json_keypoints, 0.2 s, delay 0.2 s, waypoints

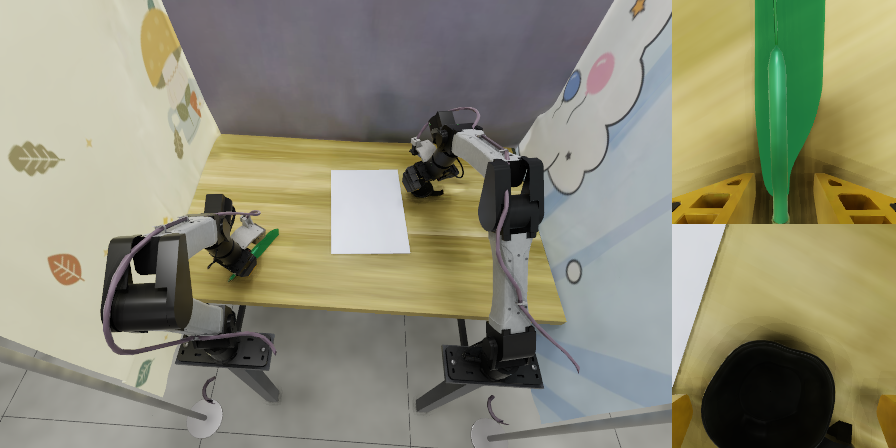R 509 -185 39, 25 13 -96, 46 -89 0, 93. L 214 306 13, 18 -10 -98, -48 -88 0, 28. Camera -192 41 831, 56 3 -83, 6 -100 1
{"right": {"points": [479.4, -200.4, 154.8, 482.8, -134.6, 39.6, 534.8, -235.2, 39.3]}, "left": {"points": [193.0, 318.2, 130.3, 202.7, 285.1, 12.8, 226.1, 327.6, 12.8]}}

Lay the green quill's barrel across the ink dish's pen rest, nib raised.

{"right": {"points": [474.2, -196.8, 180.2, 479.8, -130.4, 65.2, 532.8, -231.3, 66.0]}, "left": {"points": [196.2, 319.0, 126.3, 207.1, 288.3, 8.8, 228.2, 326.1, 8.8]}}
